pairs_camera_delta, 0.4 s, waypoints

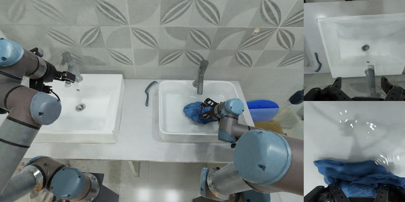R 337 87 1040, -9 20 98, -97 20 -13, 70. L -386 -91 739, 0 11 99, -100 -6 1, 87. Camera 970, 0 -56 -83

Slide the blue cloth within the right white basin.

R: position x=+1 y=-1 z=-2 rotation rx=-0.2 ry=+0.0 rz=+0.0 grip=-59 | L: grip=+1
